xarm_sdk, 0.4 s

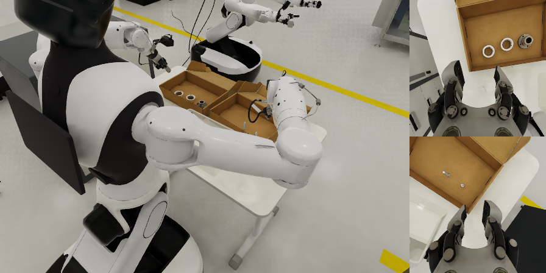R 528 -288 175, 46 25 -85, 47 -88 0, 33. L 547 332 175, 52 -12 -85, -22 -98 0, 63. Camera -307 -582 879, 57 44 -69, 61 -79 0
right.set_servo_cartesian([527.9, -288.1, 174.7, -179.9, -31.9, 28.2])
right.set_gripper_position(221)
left.set_servo_cartesian([547.3, 332.2, 175.0, 179.9, -32.0, -12.7])
left.set_gripper_position(426)

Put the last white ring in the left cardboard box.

finish()
